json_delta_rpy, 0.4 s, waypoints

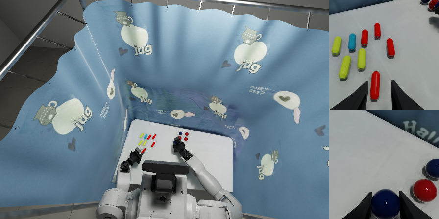R 493 -77 45, 70 39 -60, 50 -87 2, 34. L 368 199 84, 72 -44 -54, -52 -85 0, 30. Camera 53 12 1400, 49 2 -87, 9 -100 2

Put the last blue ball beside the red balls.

{"right": {"position": {"x": -3.8, "y": -46.5, "z": -10.0}, "rotation": {"roll": 0.0, "pitch": 0.9, "yaw": -0.4}, "grip": 0.30}, "left": {"position": {"x": 0.1, "y": -0.3, "z": -0.6}, "rotation": {"roll": 0.0, "pitch": 0.5, "yaw": 0.4}, "grip": 0.35}}
